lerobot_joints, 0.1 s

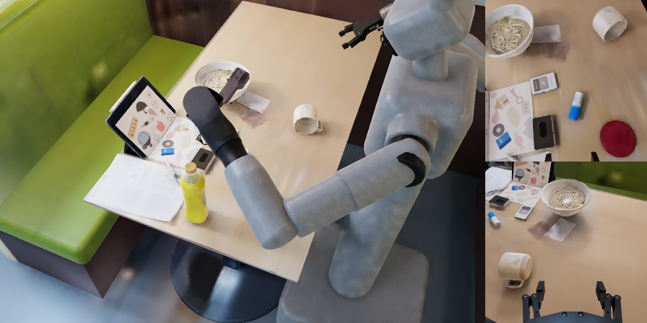R joints -52 29 79 -127 32 46 69, 250 -435 258, 76 31 -57, 36 -93 -2, 71. L joints -69 44 61 -87 -9 29 -79, 475 108 201, 7 -49 -87, -98 14 -16, 56. Camera 90 895 1090, 25 -61 -75, -93 -37 0
{"right_j1.pos": -52.4, "right_j2.pos": 29.2, "right_j3.pos": 79.4, "right_j4.pos": -126.9, "right_j5.pos": 32.2, "right_j6.pos": 45.7, "right_j7.pos": 69.3, "right_grip.pos": 100, "left_j1.pos": -69.4, "left_j2.pos": 43.6, "left_j3.pos": 61.4, "left_j4.pos": -87.2, "left_j5.pos": -9.2, "left_j6.pos": 29.0, "left_j7.pos": -79.3, "left_grip.pos": 79}

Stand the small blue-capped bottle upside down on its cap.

{"right_j1.pos": -52.4, "right_j2.pos": 29.2, "right_j3.pos": 79.4, "right_j4.pos": -126.9, "right_j5.pos": 32.2, "right_j6.pos": 45.7, "right_j7.pos": 69.3, "right_grip.pos": 100, "left_j1.pos": -79.8, "left_j2.pos": 30.6, "left_j3.pos": 79.1, "left_j4.pos": -79.1, "left_j5.pos": -6.1, "left_j6.pos": 28.5, "left_j7.pos": -79.6, "left_grip.pos": 78}
